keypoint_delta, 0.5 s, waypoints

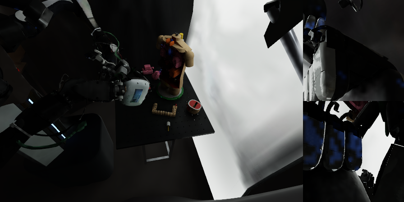R -77 353 447, 23 -34 91, -83 -55 0, 12, tips 52 97 72, 53 60 76, 28 80 14, 41 79 -2, 54 79 -14. L -117 381 477, 89 -24 -40, -28 40 -87, 33, tips 39 -103 74, 39 -44 77, 23 -73 15, 37 -72 0, 52 -72 -12. Camera 630, -1 76 65, 100 2 0

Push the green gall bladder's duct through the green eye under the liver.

R497498503491488498512502497t500500500i500500500 L500500500501498504499502496t500500500i500500500l500500500
